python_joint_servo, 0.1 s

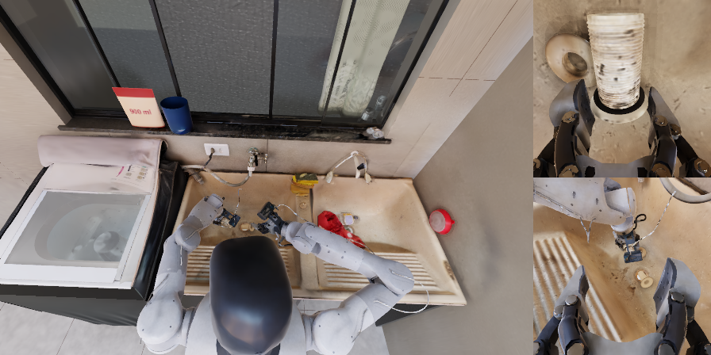R joints 6 -30 -4 -128 3 10 24, 418 -6 392, 51 79 -34, 84 -54 0, 77. L joints 13 -82 41 -28 74 -46 16, 593 217 37, 19 -5 -98, -88 43 -19, 60. Camera -86 -35 1292, 63 -1 -78, 3 -100 3
right.servo_j([0.103, -0.517, -0.070, -2.226, 0.053, 0.180, 0.414])
right.gripper.move(0.077)
left.servo_j([0.234, -1.425, 0.710, -0.494, 1.291, -0.798, 0.271])
left.gripper.move(0.060)

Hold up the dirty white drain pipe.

right.gripper.move(0.076)
left.servo_j([0.231, -1.424, 0.708, -0.496, 1.290, -0.799, 0.271])
left.gripper.move(0.040)
